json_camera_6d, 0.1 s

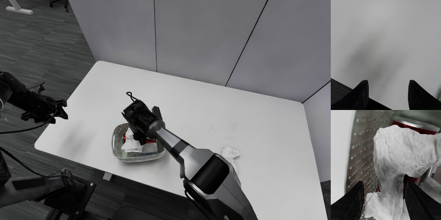R -106 83 675, -10 34 93, 30 91 -30, 42. L -399 30 614, 11 43 90, 94 -35 5, 41. Camera 703, 0 -54 -84
{"right": {"position": [-0.106, 0.083, 0.675], "rotation": [0.948, -0.252, 0.193, 0.301, 0.906, -0.299], "gripper": 0.042}, "left": {"position": [-0.399, 0.030, 0.614], "rotation": [-0.332, -0.837, 0.436, 0.937, -0.345, 0.051], "gripper": 0.041}}

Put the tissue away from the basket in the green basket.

{"right": {"position": [-0.100, 0.071, 0.650], "rotation": [0.943, -0.258, 0.210, 0.309, 0.913, -0.268], "gripper": 0.043}, "left": {"position": [-0.399, 0.030, 0.614], "rotation": [-0.332, -0.837, 0.435, 0.937, -0.345, 0.052], "gripper": 0.040}}
